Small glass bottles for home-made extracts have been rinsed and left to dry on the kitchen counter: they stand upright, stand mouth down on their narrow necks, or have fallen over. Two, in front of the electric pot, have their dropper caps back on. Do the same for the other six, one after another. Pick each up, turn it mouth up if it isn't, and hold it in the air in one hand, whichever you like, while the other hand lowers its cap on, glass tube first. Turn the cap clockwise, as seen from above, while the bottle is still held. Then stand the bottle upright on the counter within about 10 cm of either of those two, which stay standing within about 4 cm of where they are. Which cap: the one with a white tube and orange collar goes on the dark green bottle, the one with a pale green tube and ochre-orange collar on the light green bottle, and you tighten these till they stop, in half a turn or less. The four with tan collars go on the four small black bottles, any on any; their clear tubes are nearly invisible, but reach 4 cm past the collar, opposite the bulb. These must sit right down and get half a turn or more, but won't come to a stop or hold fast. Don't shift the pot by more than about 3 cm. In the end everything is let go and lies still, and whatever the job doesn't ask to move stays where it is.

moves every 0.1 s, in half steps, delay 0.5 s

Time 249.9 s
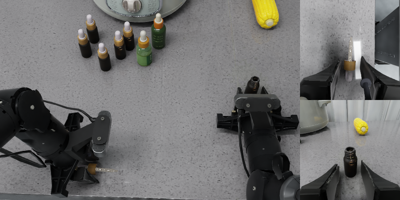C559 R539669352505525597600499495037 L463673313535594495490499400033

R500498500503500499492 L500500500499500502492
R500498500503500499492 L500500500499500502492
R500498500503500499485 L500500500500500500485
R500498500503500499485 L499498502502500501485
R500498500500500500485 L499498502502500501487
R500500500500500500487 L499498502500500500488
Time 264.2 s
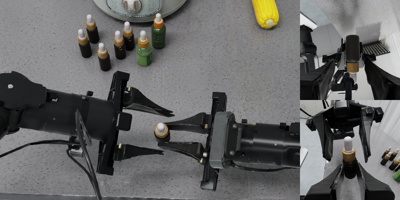C559 R494641315407526525519478596021 L495634313590544499517468593051

R490536502497508487490 L482518513534510535500
R488538501497508487490 L481520515534510535500
R489538499499508488490 L482522518534510535500
R489542499498506486490 L483522520534510534500
R491542500498506486490 L484524523536512534500
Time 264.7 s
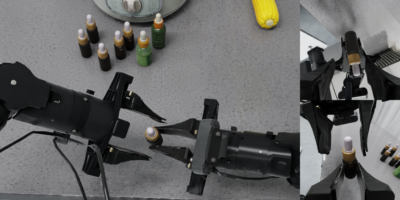C559 R491645316410530531524477594021 L491636312577564500536457583051

R491540500498504486490 L487524525534512534500
R495532497499504488490 L493516528528508524500
R497528496499502488490 L494514529526506520500
R497526496499500488490 L496514529523506516500
R497526496499500488490 L497516528525506517500
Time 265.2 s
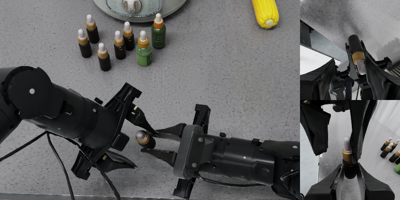C559 R488650317413535536529476593021 L487642311559581503557456570051

R497522496500500491490 L499512529522504514500
R496520498502500492490 L499512529524506515500
R496520498502500492490 L500512531523506516500
R497520496503498490490 L500512531522506514500
R498516495502498492490 L501506532520502510500
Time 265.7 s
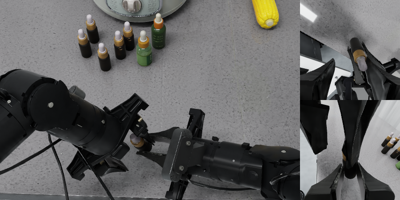C559 R486653317416539538531475592021 L485646311546589508569459560051

R501514494502496492490 L502500530518500505500
R501510494501496494490 L503496529517500502500
R503510495501496494490 L506494528515500501500
R501510494501496494490 L506496528515500501500
R500508496503496495490 L504496527515500501500
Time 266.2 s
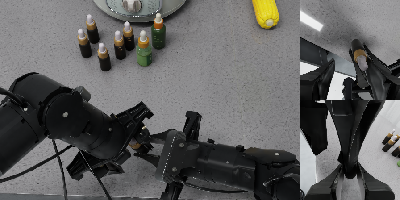C559 R485655317418541540532475591021 L484649311537592510576463553051

R502506496 L505496525513500500500
R501504498 L506494519510498498500
L505496512505498498500
L502498505
hold
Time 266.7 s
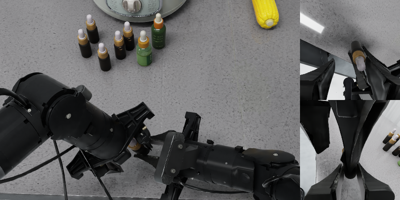C559 R485656317419542540531474591021 L484650312535593512577464552051

hold
hold
L500502504502500501492
L500502509504498502492
L498502508493470496494
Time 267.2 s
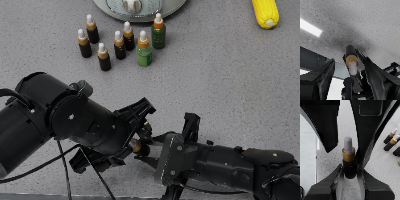C559 R485657317419543539530473592021 L484649314536592516577461551051

L499502506479442489500
L499500502470422484500
L500500500466416483500
L500500500477442488492
L499500497488470494492
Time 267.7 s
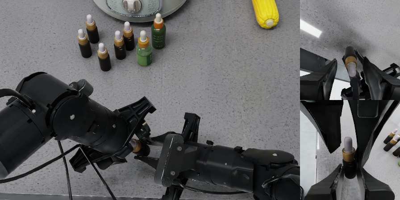C559 R485657317419543539530473592021 L484649315535592518576461552044

L499500497496490500485
L499500497497498501485
L498500499497498501485
L496502498497500501486
L498500499500500500488
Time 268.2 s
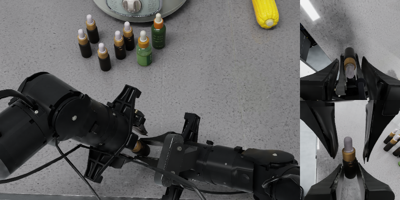C559 R485657317419543539530473592021 L484649316535592519540467586037

L498500499500500500488
L498500499500500500492
L498500499500500500492
L500504500500500500492
L502508501
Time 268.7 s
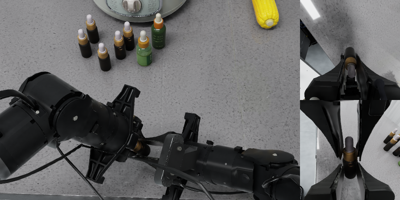C559 R485657317419543539530473592021 L484649316534592519538468587019

L502508501516542508490
L502508501533586519490
L502506501547618527490
L502506501551628528490
L502504501552632527490
L501504503552632527490
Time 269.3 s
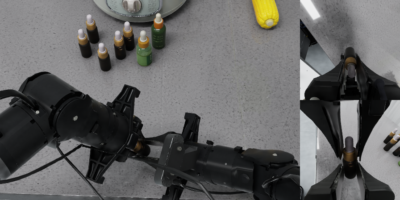C559 R485657317419543539530473592021 L484650316534592519540468586019

L504504502552634527490
L504504502552632527490
L504502502552632527490
L504502502551632528490
R498496499 L505500503552634527490
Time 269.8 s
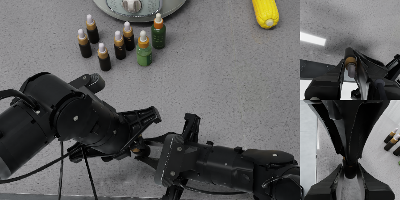C559 R485657317419543539530473592021 L484650315534592518591463518019

R498496499 L505500503552634527490
R498496499 L505500503552634527490
R498496499 L506500501552634527490
R498496499 L504500500552634527490
R497496501 L504500500552634527490
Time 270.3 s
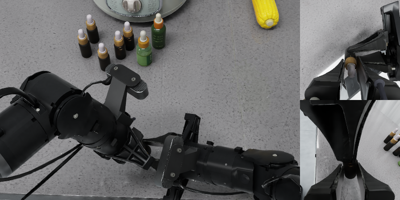C559 R486658317419544539529471591021 L484651315533593518568489428019

R497496501 L504500500551634528490
R498496499 L504500500552634529490
R497496501 L504498497535592520490
L504496497520550510490
L502496496505516503490
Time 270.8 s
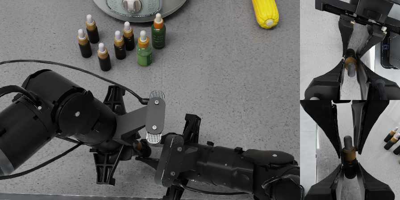C559 R486658317419544539530473592021 L483651315533593518480525405019

L504498497502506501490
L504498497
L504498497
L504498497
hold
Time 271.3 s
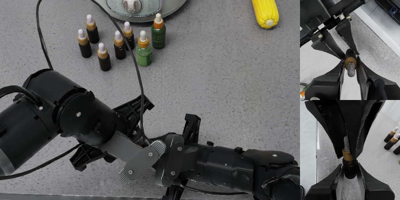C559 R486657317419544539530474592021 L483651316533593518424537447019

hold
hold
hold
L503500499500500500520
L503500499498500499520
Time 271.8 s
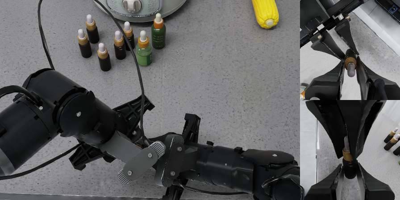C559 R485657317419543539530473592021 L483650316533593518423537448019

L501500498498500499513
R506506501
R506506501
R506506501
R504504522498510504490 L492484498501500498500
R501500541498518508490 L487468495502500496500
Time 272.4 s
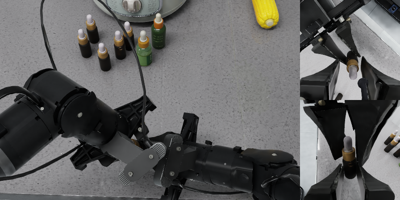C559 R485656317418542538529473592021 L483650315533593518423537449037

R499498563498526512490 L477446488505500494500
R499498576499530515490 L468428484509498491500
R501496581500534518490 L456426473512496490500
R501494581500534518490 L446434465512494490500
R498492564501526516490 L451454468508494493500
R497490562503526515490 L449468464508494493500
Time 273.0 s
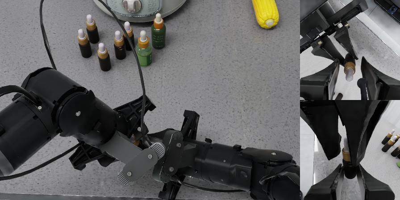C559 R485656320419540542534474590021 L483648315533593518423538449037

R496486565504528518490 L442472459508492493500
R497482559505526516490 L448476462508494493500
R497478566506528519490 L468486479505496496500
R496474574509532522490 L488498494
R495472580509536522490 L496506503
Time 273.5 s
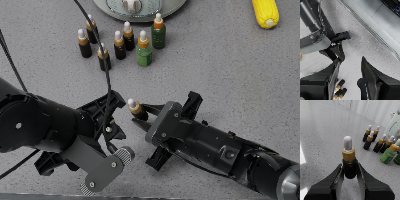C559 R485657335427533560556480580021 L474635309539588526426547451037

R495468580511538522490 L500508504
R496464572512534520490 L500508504
R497460566513532518490 L500508504
R498466557514526516490 L500506504
R497470550513524514490 L502504505
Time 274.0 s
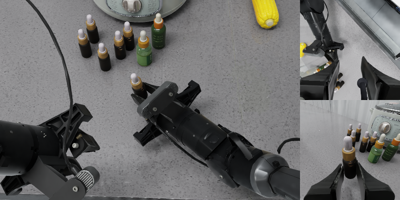C559 R485659349440528574575488565021 L467630303542586530429552452037

R496484534513514509490 L503504504
R494494520514506507490 L503502504
R494490508516500504490 L503502504
R490482502516496504490 L503502504
R489468499516494504490
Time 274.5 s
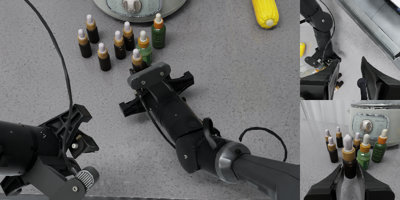C559 R484662363458524587590498544021 L467631303541586530429551451037

R489462499517494502490
R488460498515494501514
R488460496515492501513
R490458497513492500508
R490458497513492500500
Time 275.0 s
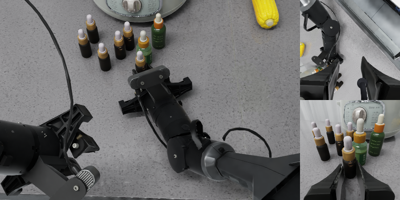C559 R485669366464524590593501537021 L467631303541586530429551451037

R488460496514492498500
R490462497513494500500
R495470497509496500500
R498480499
R507482479
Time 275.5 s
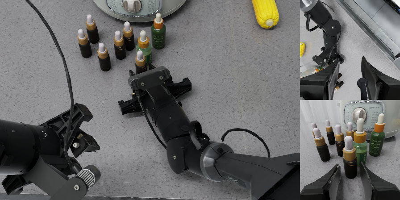C559 R485669366463522590593501537033 L467631304541586530429551451037

R517480459
R535476446497502501500
R545474442496504500500
R546480450493506501500
R547490461493508501507
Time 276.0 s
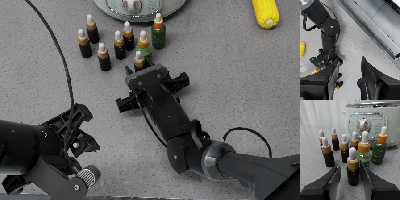C559 R483664366460517590591499540033 L467631304541586530429551451037

R545502469492508498507
R540512475492506498500
R532514481492506498500
R528518485492506498500
R525518490492506498500
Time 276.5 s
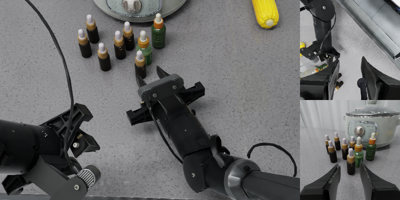C559 R490657355460517590592500540034 L467631304541586530429551451037

R524520492493504496500
R522522493491504495500
R523522494491504495500
R523524494491504495500
R520526497491504495500
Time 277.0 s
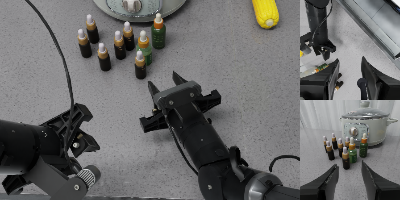C559 R496654350463518591593501538039 L467631304541586530429551451037

R515530501491504495500
R512530504491504495500
R511530505491504495500
R511530505491504495500
R511530505493504496500
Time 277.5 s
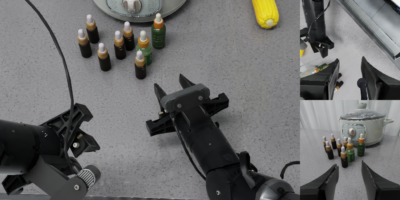C559 R498652347463519591593502537039 L467631304541586530429551451037

R509526505494504495500
R505524503496502495500
R502516501
R500510500
hold
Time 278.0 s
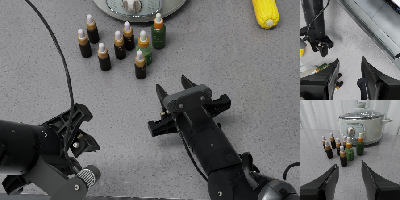C559 R499653347464520591593502537039 L467631304541586530429551451037

hold
hold
hold
hold
hold
